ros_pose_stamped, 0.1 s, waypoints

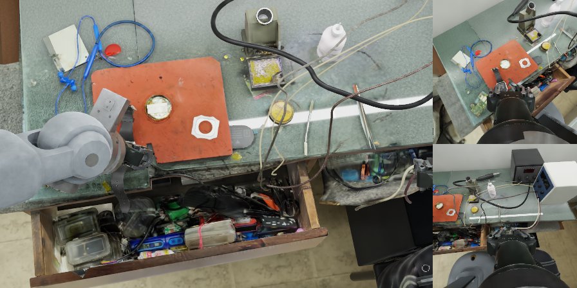R 330 -416 142, 47 -4 -88, -9 -100 0, 20. L 449 68 70, 25 -19 -95, -59 -81 0, 61. Camera 134 -34 1132, 27 -4 -96, -15 -99 0
right_pose: {position: {x: 0.3299, y: -0.4157, z: 0.1425}, orientation: {x: 0.969, y: -0.041, z: 0.242, w: 0.010}}
right_gripper: {position: 0.0198}
left_pose: {position: {x: 0.4490, y: 0.0684, z: 0.0696}, orientation: {x: 0.939, y: -0.306, z: 0.149, w: 0.051}}
left_gripper: {position: 0.0614}

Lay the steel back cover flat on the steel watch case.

right_pose: {position: {x: 0.3299, y: -0.4158, z: 0.1425}, orientation: {x: 0.969, y: -0.040, z: 0.242, w: 0.009}}
right_gripper: {position: 0.0197}
left_pose: {position: {x: 0.4572, y: 0.0567, z: 0.0709}, orientation: {x: 0.914, y: -0.375, z: 0.144, w: 0.060}}
left_gripper: {position: 0.0628}
